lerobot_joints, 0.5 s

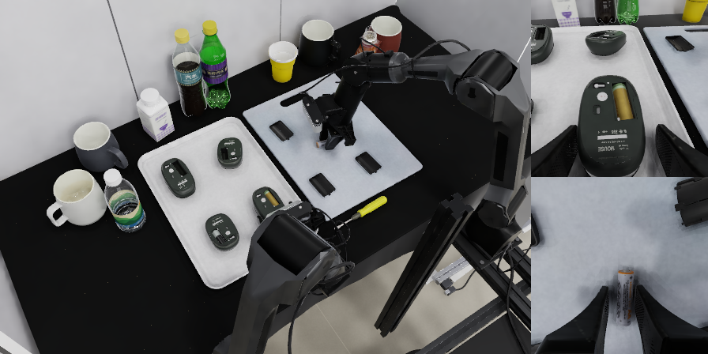R joints 16 110 -74 15 53 -68, 354 -140 24, 5 24 -97, 97 -23 -1, 23. L joints -78 109 -32 -81 -62 20, 248 67 24, 90 -7 -44, -8 -100 0, 69. Camera -196 373 952, 48 -30 -83, -53 -85 0
{"right_j1.pos": 16.4, "right_j2.pos": 110.4, "right_j3.pos": -74.3, "right_j4.pos": 15.3, "right_j5.pos": 52.7, "right_j6.pos": -67.7, "right_grip.pos": 23, "left_j1.pos": -77.7, "left_j2.pos": 108.6, "left_j3.pos": -31.8, "left_j4.pos": -80.6, "left_j5.pos": -61.7, "left_j6.pos": 20.3, "left_grip.pos": 69}

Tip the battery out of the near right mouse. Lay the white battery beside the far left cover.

{"right_j1.pos": 16.4, "right_j2.pos": 110.4, "right_j3.pos": -73.9, "right_j4.pos": 14.9, "right_j5.pos": 52.0, "right_j6.pos": -67.3, "right_grip.pos": 0, "left_j1.pos": -77.1, "left_j2.pos": 108.7, "left_j3.pos": -31.1, "left_j4.pos": -79.7, "left_j5.pos": -61.7, "left_j6.pos": 19.4, "left_grip.pos": 16}
